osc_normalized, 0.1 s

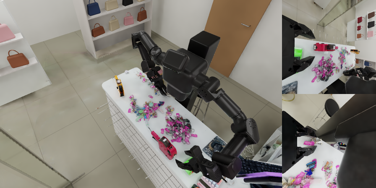R -70 -135 19, -25 55 -80, 92 40 -1, 38. L 361 342 137, -6 -70 -71, -100 8 0, 79. Camera 808 438 1177, -46 -47 -75, -73 69 0

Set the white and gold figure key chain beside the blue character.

[0.004, -0.004, 0.028, -0.002, 0.003, -0.003, 1.00, 0.000, 0.000, 0.000, 0.000, 0.000, 0.000, -0.56]
